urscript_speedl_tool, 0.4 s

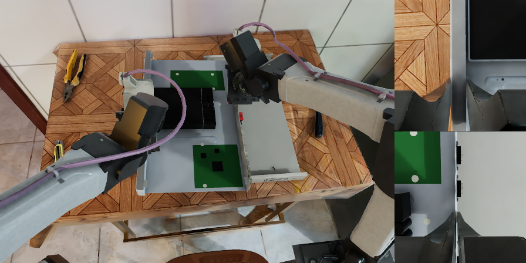R 127 609 446, -6 79 61, 100 3 5, 3. L -105 593 317, -5 66 75, 100 2 5, 17. Camera 704, 4 87 48, 100 -4 0

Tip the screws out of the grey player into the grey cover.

speedl(in_tool([0.010, -0.128, 0.021, 0.02, 0.01, -0.04]), a=5) # right
rq_move(255) # right
speedl(in_tool([-0.004, -0.124, 0.015, 0.03, -0.01, -0.03]), a=5) # left
rq_move(255) # left
